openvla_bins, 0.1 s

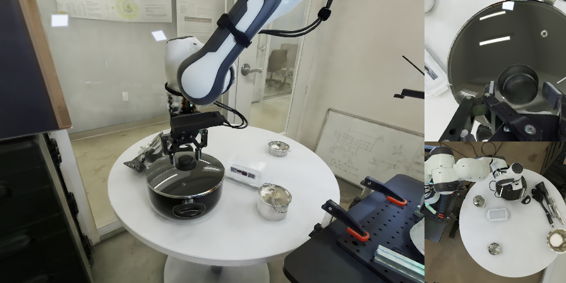R -81 60 671, -2 90 44, -91 17 -39, 73. Camera 502, 3 -89 -45

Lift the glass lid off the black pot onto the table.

127 129 129 128 128 128 200
